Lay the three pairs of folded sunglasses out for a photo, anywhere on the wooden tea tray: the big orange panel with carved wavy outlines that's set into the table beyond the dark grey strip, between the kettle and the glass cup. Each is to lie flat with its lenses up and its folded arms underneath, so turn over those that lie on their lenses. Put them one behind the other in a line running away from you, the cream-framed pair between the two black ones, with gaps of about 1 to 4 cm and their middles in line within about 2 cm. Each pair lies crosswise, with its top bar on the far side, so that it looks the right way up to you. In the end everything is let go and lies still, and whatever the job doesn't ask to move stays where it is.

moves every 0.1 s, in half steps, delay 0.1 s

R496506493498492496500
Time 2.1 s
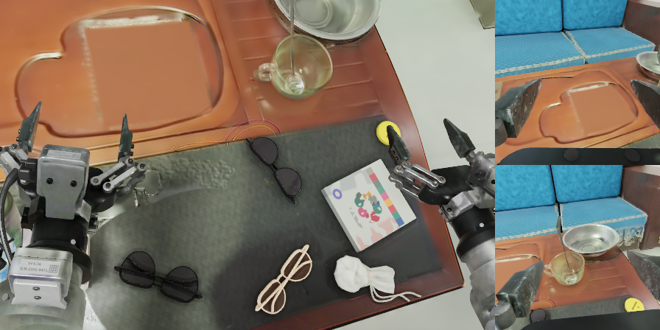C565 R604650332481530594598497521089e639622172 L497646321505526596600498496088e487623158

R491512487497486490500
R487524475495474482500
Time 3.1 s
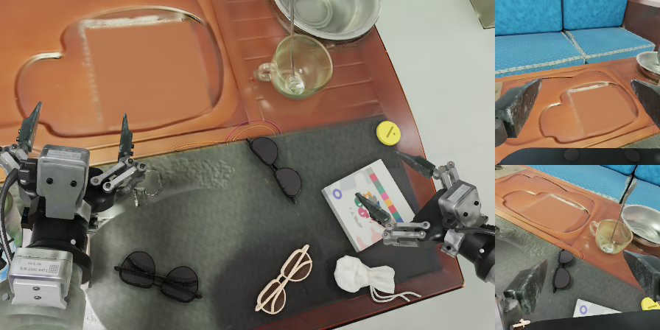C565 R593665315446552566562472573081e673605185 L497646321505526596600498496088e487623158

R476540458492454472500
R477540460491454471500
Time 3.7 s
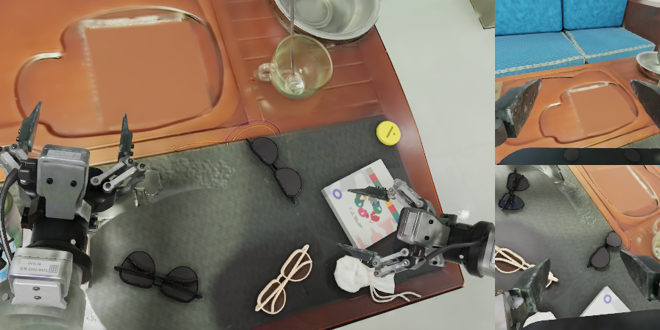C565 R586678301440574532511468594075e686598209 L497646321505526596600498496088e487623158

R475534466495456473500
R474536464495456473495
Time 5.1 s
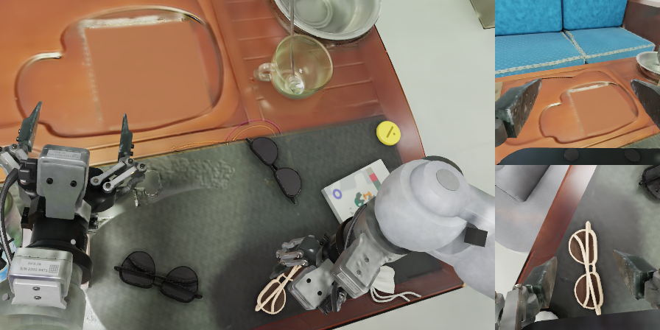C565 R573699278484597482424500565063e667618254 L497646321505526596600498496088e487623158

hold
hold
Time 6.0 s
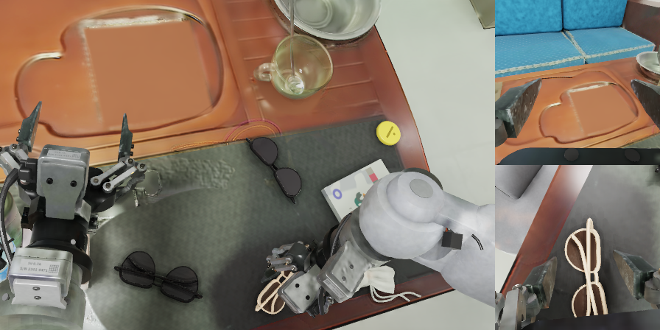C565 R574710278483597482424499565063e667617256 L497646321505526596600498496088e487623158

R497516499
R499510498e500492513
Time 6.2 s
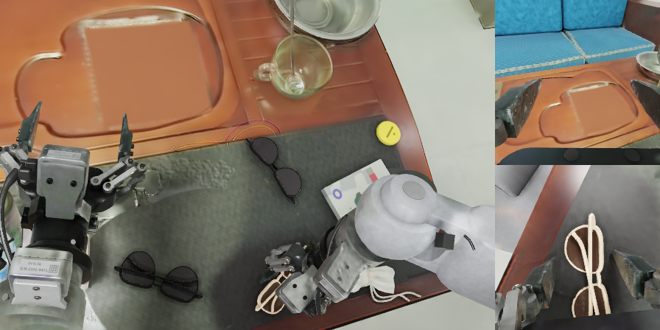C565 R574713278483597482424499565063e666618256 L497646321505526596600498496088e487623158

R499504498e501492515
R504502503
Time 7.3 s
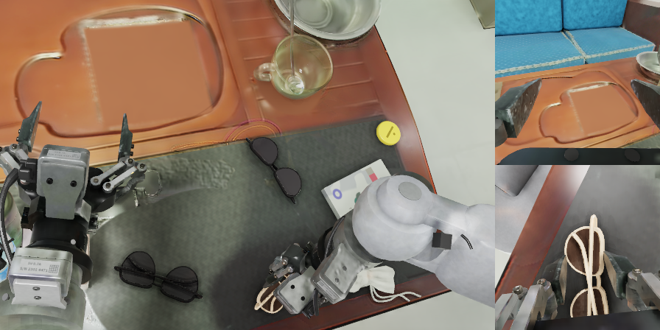C565 R573713278484597482424499565042e666617258 L497646321505526596600498496088e487623158

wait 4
R499478498 L508498498502506499500
R500456500 L515496499502514499500
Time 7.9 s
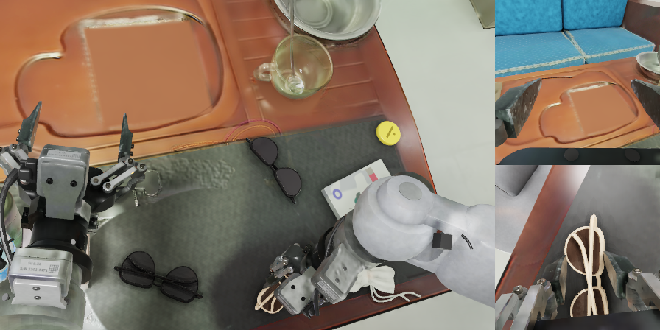C565 R574713277484597482424499565042e667616258 L497646321506526596600498495088e486623158

R492418511495504512490 L522496495503522496500
R485394524489508522490 L529492496504528495500
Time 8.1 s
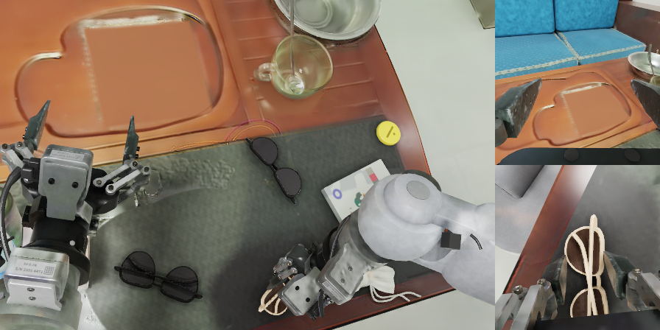C565 R573708276482596480424500565042e668615258 L500645320513525596599496488088e483622158

R483390545485512532490e544444506 L535492493505536497494e427482516
R478396552481516541490e541446501 L539490493507540496494e421484526
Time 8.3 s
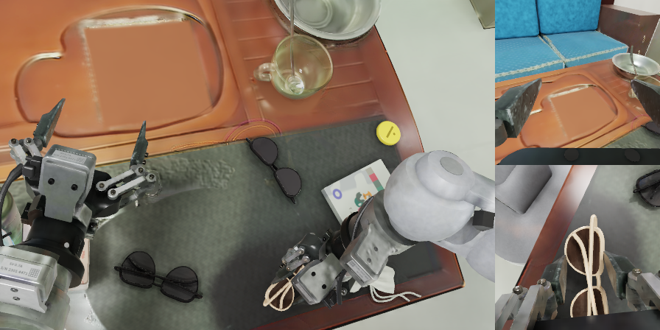C565 R571697278472593475427496568042e672611258 L504644320524522594597494476088e478621159

R488404563480520540490 L540490495507542496493
R487406561478522541490 L541490497506542495500
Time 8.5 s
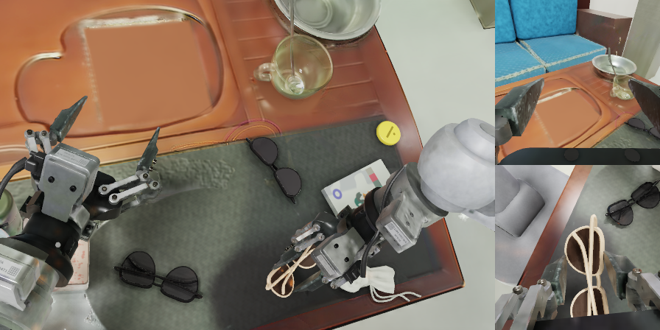C565 R568686282457585469432491572042e676606257 L509642319539519590592493461084e470619161

R483406558478520541490 L539490497506542495495
R484410556478520541490 L539490497507542496500
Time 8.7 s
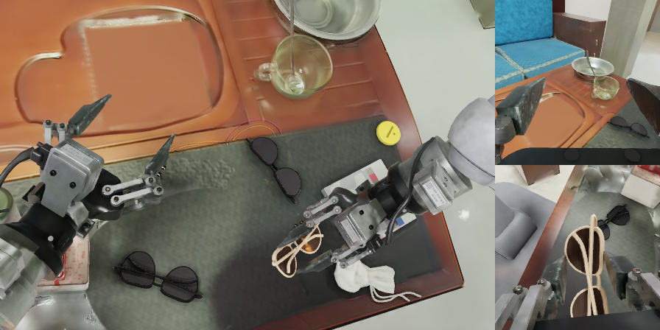C565 R565676287442574466439488578042e678603256 L514641318554516583584492447081e463619166

R482410552477520542490 L541490497507542496495
R486410550477520542490 L541490497506542495500
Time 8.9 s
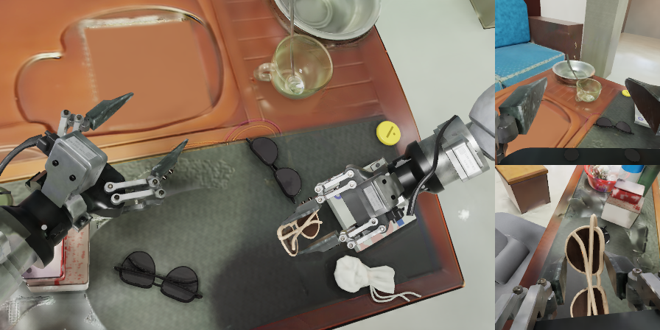C565 R563665291429561464446485583042e679603255 L519639317566513574575492434078e458620172

R485410549477520542490e502500499 L541490497506542495495
R482408548477518542490e498504501 L542490498506540495500
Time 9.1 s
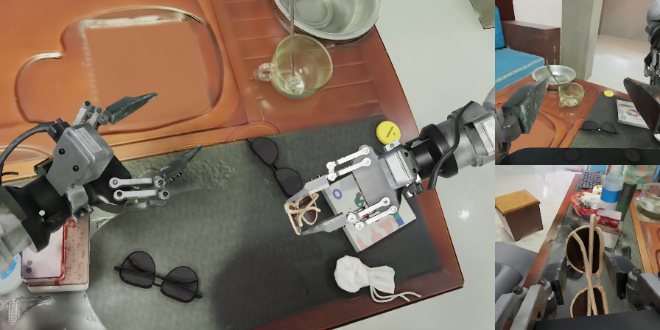C565 R561655296418545465454485588042e679603254 L524638315578509562563492423076e453621180

R483410550477518542490 L544490497506542495494
R480408549475518543490 L544490497506542495500
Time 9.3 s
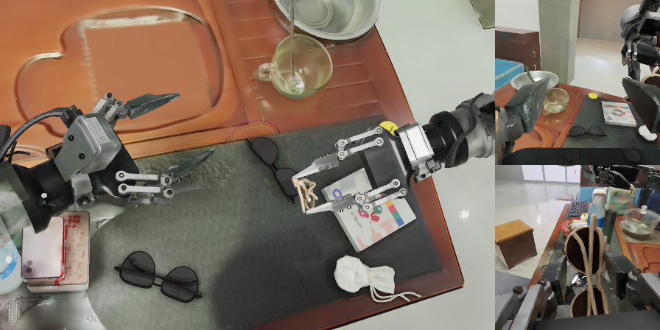C565 R559645301410529467463487592042e679604254 L529636314586506550550493414073e451623188

R478410545475518543490 L541488501506540495495
R478408543476518544490 L541488501506540495500
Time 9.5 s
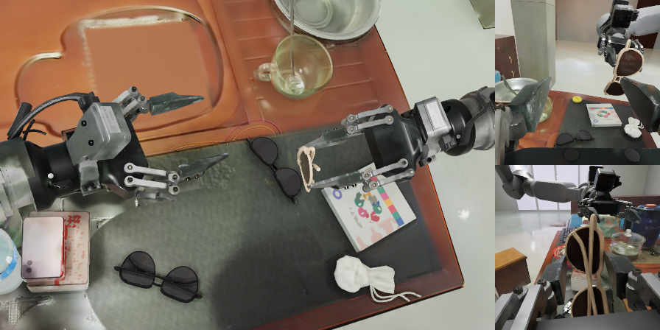C565 R557635305405511472471491595042e677606254 L533635313593503536536494407070e450625198

R479416538480516540490 L537490501506534495500
R482428534482514534490 L529492503504528495500
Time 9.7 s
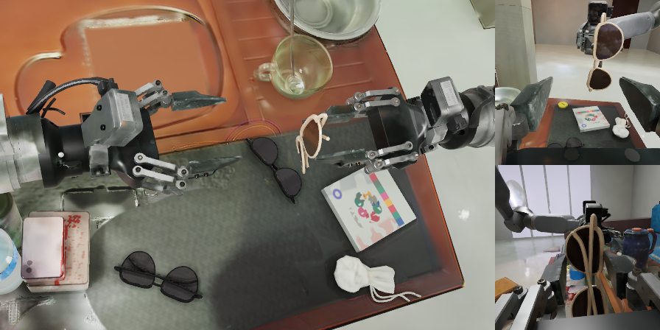C565 R555626310403494477478495597042e675609253 L538634313597501522522496403068e450627207

R488448524486510525490 L521496501503520496500
R492466515492508515490 L513496504503512496500e486488541
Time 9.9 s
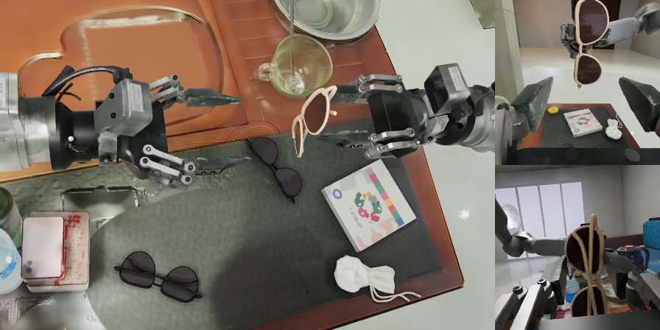C565 R553619313403483482482499598042e674612252 L540633312599499513513497401068e451628214

R496482509497504508490e501498502 L506500503e483486523
R496490502e501494506 L501504502
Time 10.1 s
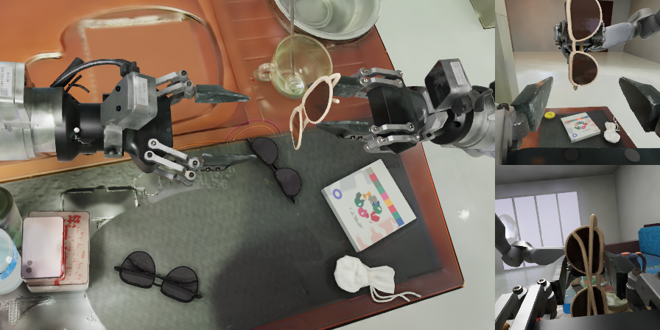C565 R553617314404478486485501599042e673613252 L542632313600497510509498400068e450627218

R498496501
R501496502
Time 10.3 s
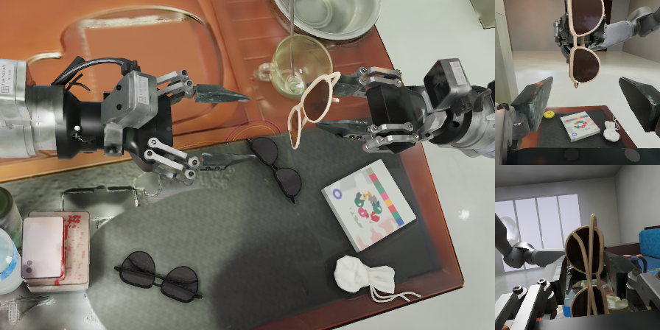C565 R552616314404477485485501599042e673612252 L542633313600497509509498400068e450627218

R501496502
R501496502
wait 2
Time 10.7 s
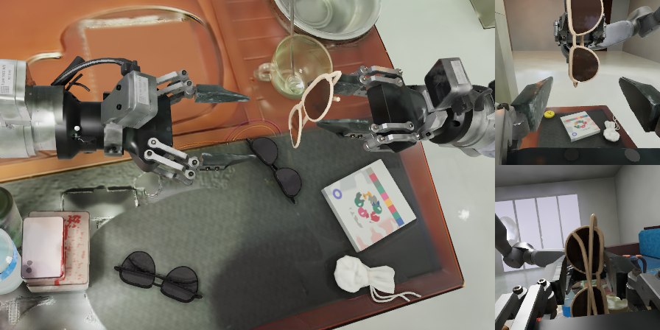C565 R552616314404477485485500599042e673612252 L542633313600497509509498400068e449627218

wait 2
L516500501499500503500
L533500503
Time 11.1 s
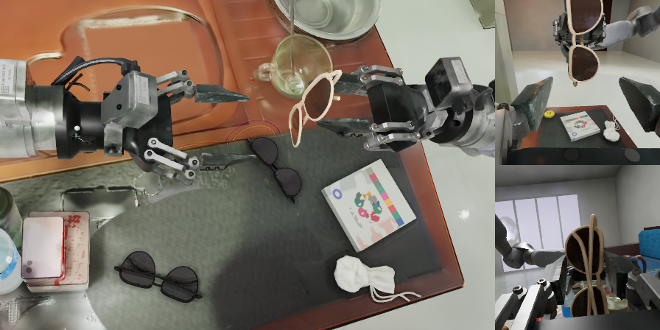C565 R552616314404477485485500599042e673612252 L542633313600498509509497400068e450627219

L554496503
L564496502501500502500e509506518
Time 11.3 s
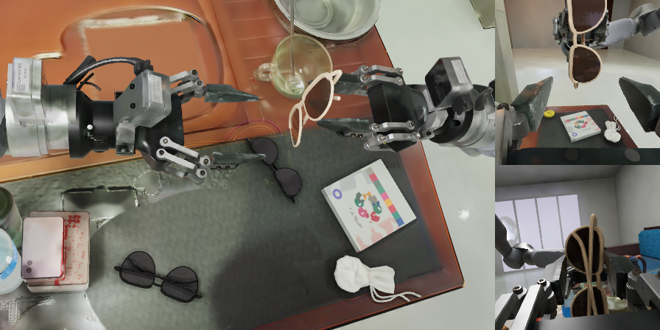C565 R552616314404477485485500599042e673612252 L546633313600499510510497401068e450627219

L555496501e504502516
L537498497
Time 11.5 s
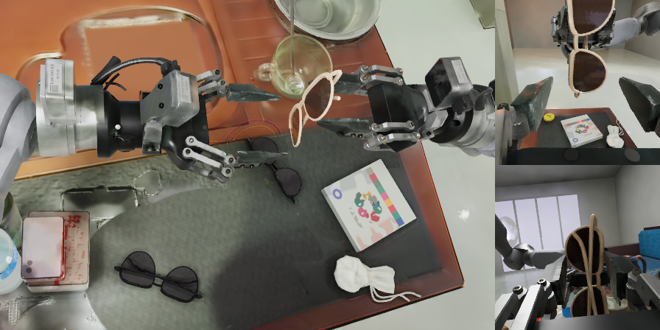C565 R552616314404477485485500599042e673612252 L552633314599500510510497401068e451628221

L518500500500502500460
Re505492504 L506498499500502500460
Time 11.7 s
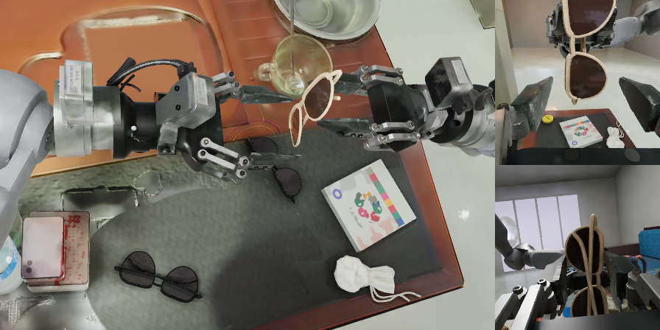C565 R552616314404477485485500599042e673612252 L555632314600500510510497400064e452628222

Re505492504 L500500500500500500460
L502502499500500500460
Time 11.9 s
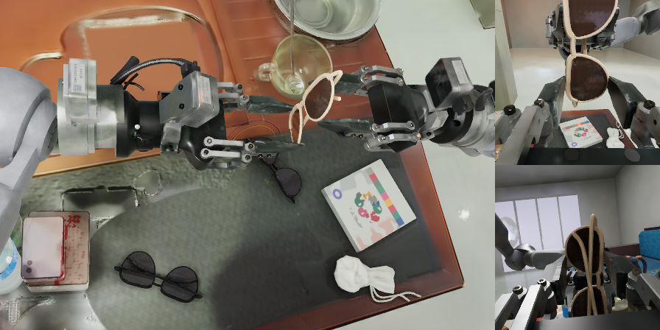C565 R552616314404477485485500599042e674612253 L555632314600500509509498400042e452628222

L502502499500500500460
L502502499500500500460
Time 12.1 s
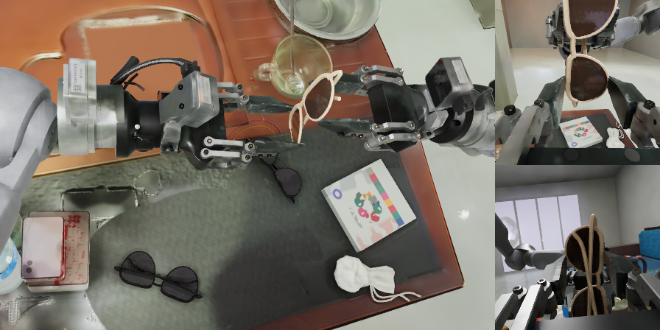C565 R552616314404477485485500599042e674611253 L555632314600500509509498400042e452628222

R500500500499500498521 L502500499
R500500500499500498521 L500500500
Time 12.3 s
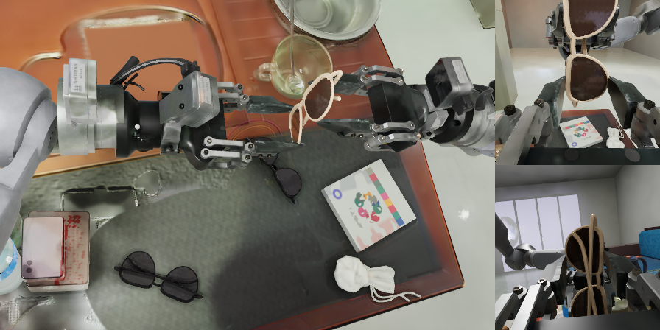C565 R552616314404477485485500599042e674611253 L555632314600500509509498400042e452628222

R498500501500500500518
R499500498500500500507
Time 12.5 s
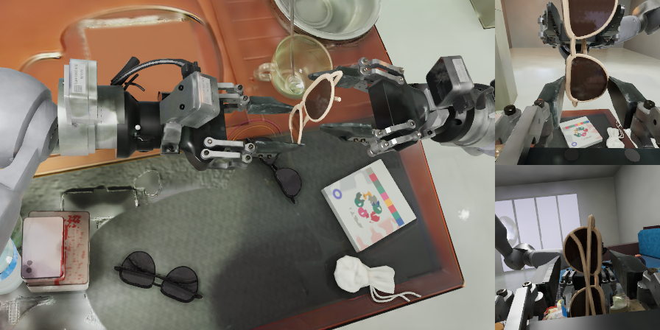C565 R552616315404478486485501599057e674611253 L555632314600500509509498400042e452628222

hold
hold
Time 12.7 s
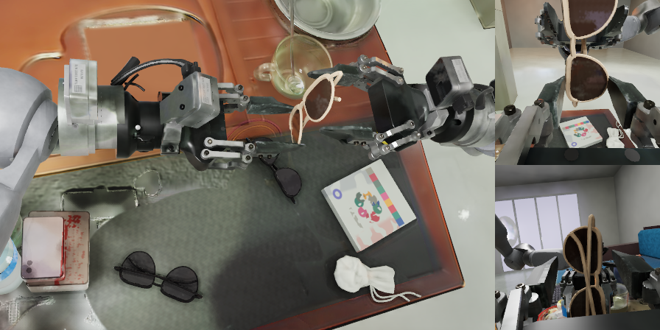C565 R552616315404477486485501599061e674611253 L555632314600500509509498400042e452628222

hold
R520506503 L478500498
R541510506 L458500497
R560536507497504490500 L428518508498498510490
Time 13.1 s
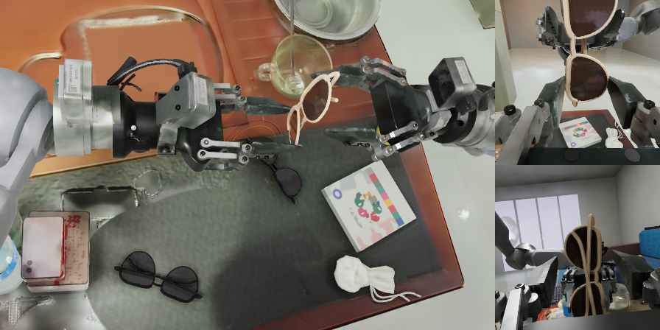C565 R554616314404477485484500599061e675610252 L553632313600499509509498400042e451628222

R570556504497506481500 L413532519499498519490
R530578484498508465500 L426554543501498536490
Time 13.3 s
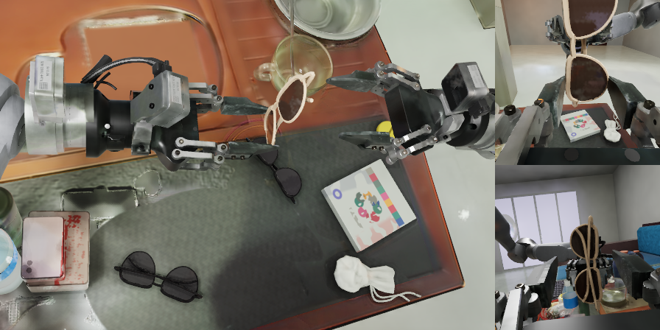C565 R560620315403481486486502599061e678608251 L546634314600504509509497400042e448625221

R484590470497510452500 L451570562500496547490e463456555
R458584450496508450500 L465570568499496550490e472458567
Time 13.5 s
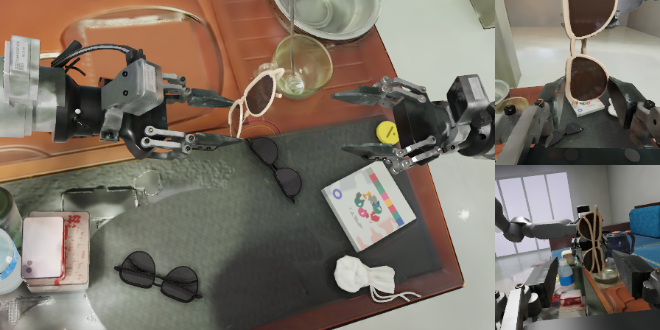C565 R562629314400496491491504599061e682603248 L539641318598518510510499401042e444621224

R457582448496508453500 L466574565498498553490
R456580446496508453505 L469572566499500550490
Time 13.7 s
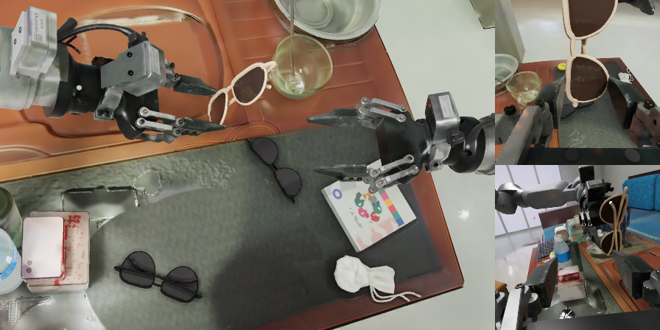C565 R558639311401515495496507600061e685598247 L535649325592537511512500401042e442617231

R454580447496510450505 L469570566499498550490
R453578445497508452505 L469572566499498550490
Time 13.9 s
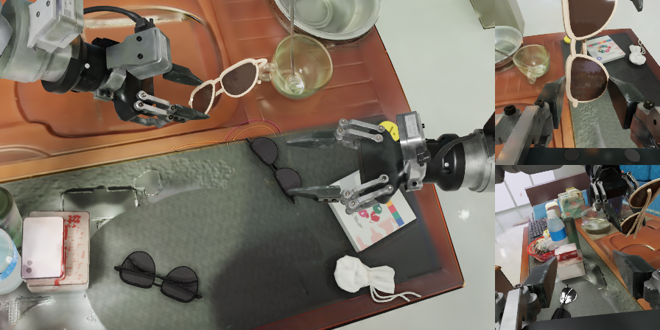C565 R554649307406533499502509600063e686596246 L532657331584553511512501401042e442615238

R452574446496508454500 L469570566499498550490
R449574450496508454500 L469570566499498550490
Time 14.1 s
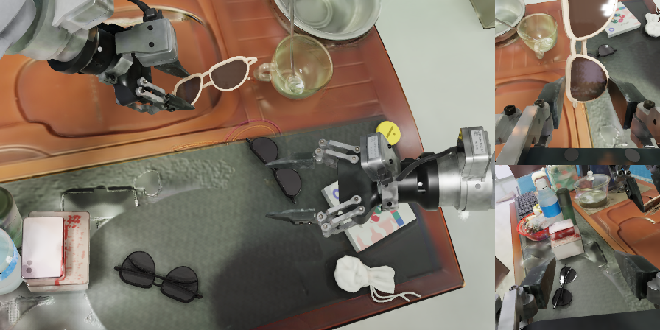C565 R551658302414550502508510599066e685597247 L528665338572568511512503401042e444613246

R446572449496508454500 L468572564499498550490
R443572451496508454500 L468572564499498550490
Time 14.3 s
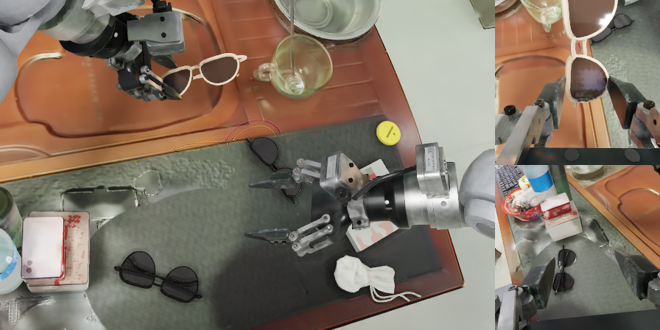C565 R547668298425566505514509599066e682601250 L525673345558580512512506401042e447611254

R442572449496508454500 L468574564497498551490
R453578453499504451505 L465572563497498551490e558468589
